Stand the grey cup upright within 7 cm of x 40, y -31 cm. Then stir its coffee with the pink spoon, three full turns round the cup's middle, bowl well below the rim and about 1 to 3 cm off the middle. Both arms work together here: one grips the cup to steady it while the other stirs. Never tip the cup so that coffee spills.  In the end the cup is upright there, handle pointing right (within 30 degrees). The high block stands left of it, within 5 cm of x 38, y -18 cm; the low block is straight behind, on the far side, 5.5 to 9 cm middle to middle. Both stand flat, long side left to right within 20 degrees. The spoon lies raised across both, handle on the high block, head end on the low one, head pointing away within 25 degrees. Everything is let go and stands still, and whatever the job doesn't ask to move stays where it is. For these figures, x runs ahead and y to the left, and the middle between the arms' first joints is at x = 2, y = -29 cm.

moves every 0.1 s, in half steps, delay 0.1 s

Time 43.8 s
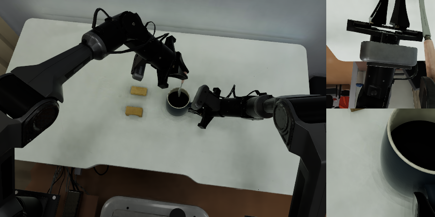C571 R521698320437571531542498591018 L516650326565575487516503599011

hold
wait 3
R500500500500502500523 L498500496502506502490
R500500500500500500523 L493500495506510501490
R500500500500500500519 L487498490515520504490
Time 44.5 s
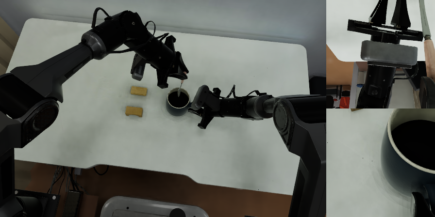C571 R521699319437572530542498591037 L515650326564576487518502598011

R501494504 L478498487523526505490
R499490506 L471502482529534508490
R499492506 L467506478532536510490
R504486503 L465512478536538511490
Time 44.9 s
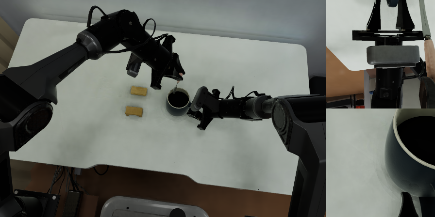C571 R521699319437572529541499591040 L511648323560579487533490594011

R512480498 L465516478536536510490
R527460492502504502540 L463522481538536509490
R543444486502508502540 L463524483539534509490
R550432481502514502527 L464526485538532509490
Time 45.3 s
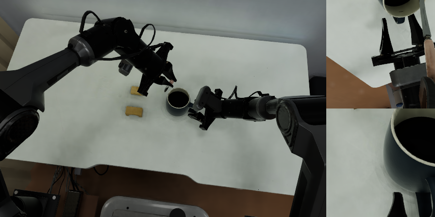C571 R524695318438572531543498590072 L505651319553584491552476582011

R550426481502518502508 L464526485538530509490
R538440485500516502500 L472522489529524506490
R531452490500514502500 L470526490531524508490
R529460490500512502500 L466530490536528510490
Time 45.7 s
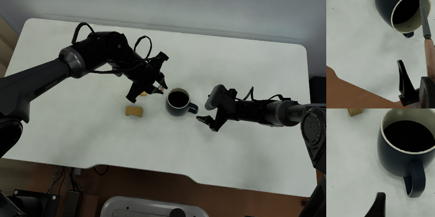C571 R531684316441571537551498586080 L499654316549587497564466569011

R521474493500508500500 L462538487540530511490
R514486496 L462544487542532513490
R506494499 L464552489544530512490
R504498499 L464556490544530512490
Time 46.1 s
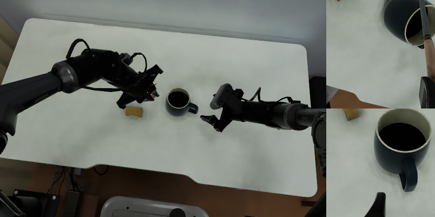C571 R533681315441571539554498584080 L492660312544590508576459550011

R504498501 L465560492544528514490
R504498501 L465562494544528514490
R504498501 L467562494546528516490
L465562496546528516490
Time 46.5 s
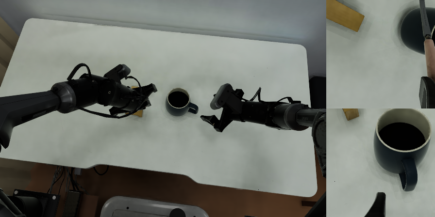C571 R533681315442571539554498584080 L486671310539590521585456529011

L468560500545526518490
L468564502543526521490
L472564502542524527490
L470566502541518533490
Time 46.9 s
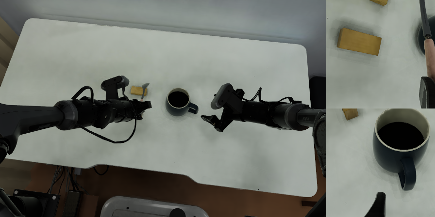C571 R533681315442571539554498584080 L481680309536586536591460506011

L466562504537514538490
L466558504535512540490
L468554504534510542490
L466552504532508544490
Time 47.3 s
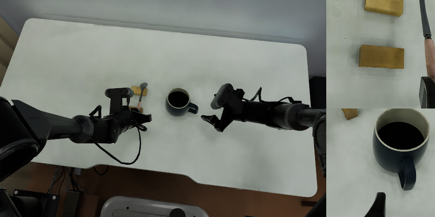C571 R533681315442571539554498584080 L478688309525584548597475493011

L469550508525506539490
L474546514520506532490
L482536516515504524490
L488528516512502515490
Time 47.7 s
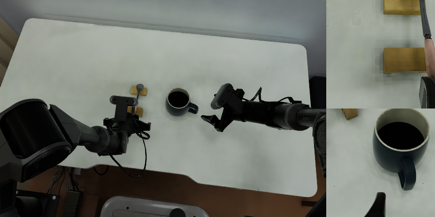C571 R533681315442571539554498584080 L474696310512581557599495487011

L492524515507502511490
L494522513505500507490
L494522513505500505490
L492520515505500505490
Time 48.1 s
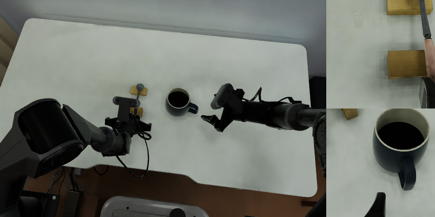C571 R533681315442571539554498584080 L474700311509580559599500486011

L490516513505500505490
L492512513
L492512513
L491510511
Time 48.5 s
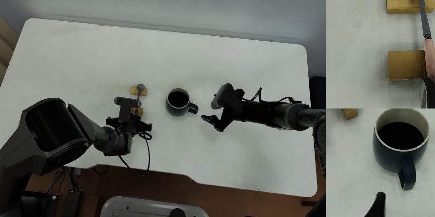C571 R533681315442571539554498584080 L474701312508580559599501485011

L491508509
L491506509
L493504509
L493504507
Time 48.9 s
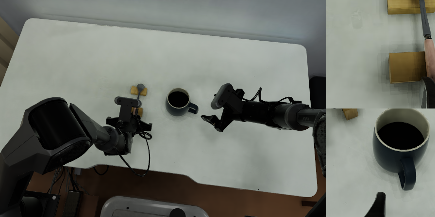C571 R533681315442571539554498584080 L474702313508580560599502485011

L497502504
hold
hold
hold
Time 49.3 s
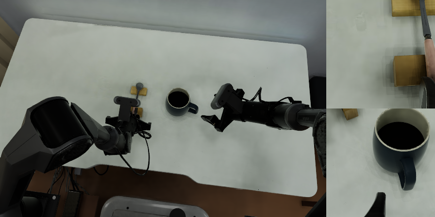C571 R533681315442571539554498584080 L473702313507579561599503485011

hold
L500500498500500500519
L500500498500500500519
L500500500500500500515
hold
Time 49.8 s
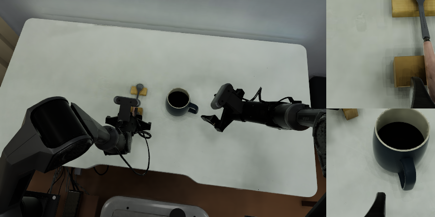C571 R533681315442571539554498584080 L473702313507579561599503485029

hold
hold
hold
L499492496500500500530
L499482494500500500530
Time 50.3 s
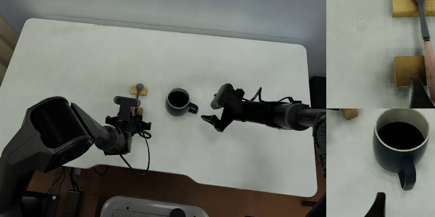C571 R533681315442571539554498584080 L473702313507579561599503485042

L496454486500500500540
L495428480498500500527
L496406472498500500514
L496398466
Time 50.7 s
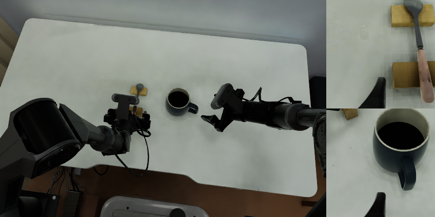C571 R533681315442571539554498584080 L473692313507578562599502486083

L496416468
L496440472
L497470478494502503500
L498488482
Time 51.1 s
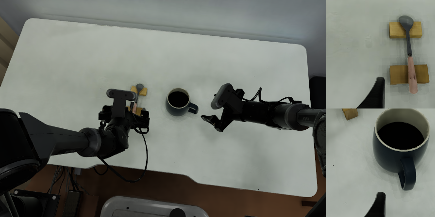C571 R533681315442571539554498584080 L473680311507578562599502487083

L500498486
L502500488
L502500488
L502500488
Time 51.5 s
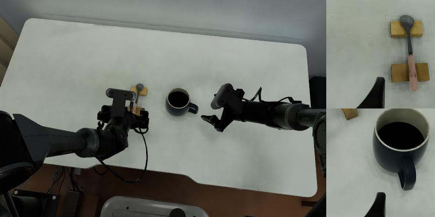C571 R533681315442571539554498584080 L473680310506578562599503486083

L501500490
L501502494
hold
hold
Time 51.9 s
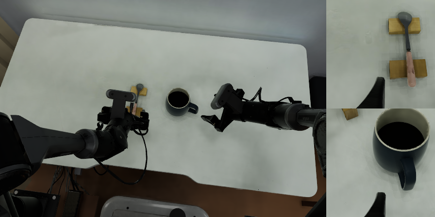C571 R533681315442571539554498584080 L473680309507579561599502485083

hold
hold
hold
hold
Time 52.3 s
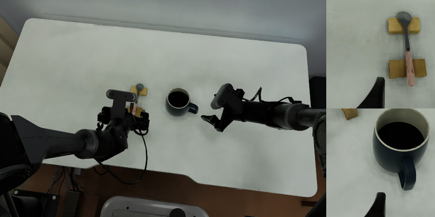C571 R533681315442571539554498584080 L473680309507579561599502485083

hold
hold
hold
hold
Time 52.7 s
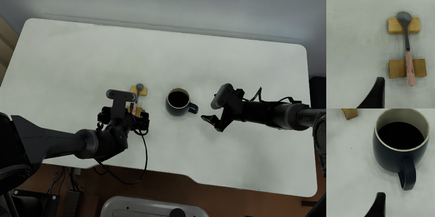C571 R533681315442571539554498584080 L473680309507579561599502485083

hold
hold
hold
hold
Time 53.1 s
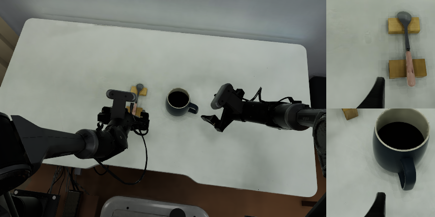C571 R533681315442571539554498584080 L473680309507579561599502485083

done
